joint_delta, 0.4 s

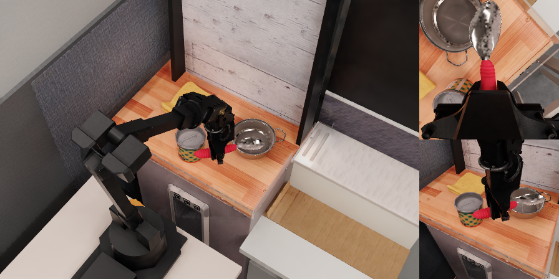R joints -7 -9 41 4 54 37, 234 -27 86, 6 1 -100, -74 -67 -4, 21. Camera -287 -350 980, 49 32 -81, 54 -84 0

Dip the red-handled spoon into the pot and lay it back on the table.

R497520563492402585479
